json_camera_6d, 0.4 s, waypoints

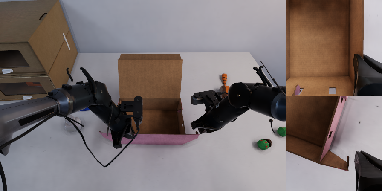R 197 112 576, -20 53 83, 94 -15 32, 0. L -41 130 562, 39 62 68, -2 75 -67, 2. Camera 575, -1 -65 -76
{"right": {"position": [0.197, 0.112, 0.576], "rotation": [-0.289, -0.838, 0.462, 0.937, -0.147, 0.318], "gripper": 0.000}, "left": {"position": [-0.041, 0.130, 0.562], "rotation": [0.919, -0.251, -0.305, -0.017, 0.746, -0.665], "gripper": 0.002}}

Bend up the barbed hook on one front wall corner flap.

{"right": {"position": [0.196, 0.099, 0.554], "rotation": [-0.194, -0.848, 0.494, 0.965, -0.073, 0.252], "gripper": 0.000}, "left": {"position": [-0.040, 0.129, 0.562], "rotation": [0.923, -0.249, -0.293, -0.011, 0.744, -0.668], "gripper": 0.000}}
